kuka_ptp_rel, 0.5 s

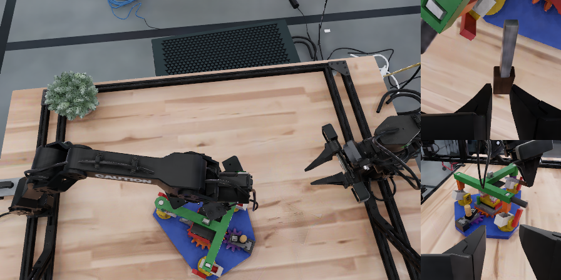R joints 13 12 17 -24 0 0, -45 -235 186, -19 92 -33, 98 20 0, 29. L joints -8 124 113 -70 -22 65, -10 -2 125, 35 -17 -92, -25 93 -27, 13. Camera -247 8 884, 41 -3 -91, -10 -99 -2

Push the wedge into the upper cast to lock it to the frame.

R: GRIP(28.9)
L: PTP_REL {A1 -6.77, A2 2.74, A3 1.63, A4 2.44, A5 -11.93, A6 34.12}
L: GRIP(0.0)
